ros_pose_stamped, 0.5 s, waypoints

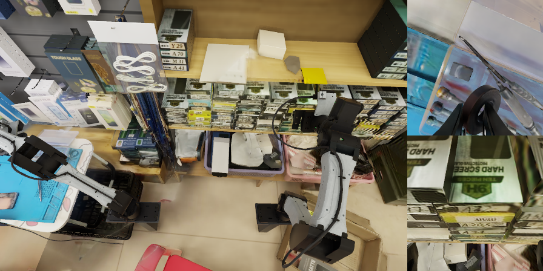R 276 -350 256, 82 -2 -57, -2 -100 1, 98. L 230 758 67, 28 8 -96, 36 -93 3, 17. Camera -187 3 874, 52 2 -86, 1 -100 -1
right_pose: {position: {x: 0.2760, y: -0.3503, z: 0.2556}, orientation: {x: 0.885, y: -0.007, z: 0.466, w: 0.011}}
right_gripper: {position: 0.0982}
left_pose: {position: {x: 0.2300, y: 0.7579, z: 0.0671}, orientation: {x: -0.972, y: -0.181, z: -0.147, w: 0.014}}
left_gripper: {position: 0.0174}

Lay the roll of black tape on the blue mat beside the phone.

left_pose: {position: {x: 0.2274, y: 0.7551, z: 0.0854}, orientation: {x: -0.972, y: -0.173, z: -0.154, w: 0.026}}
left_gripper: {position: 0.0125}
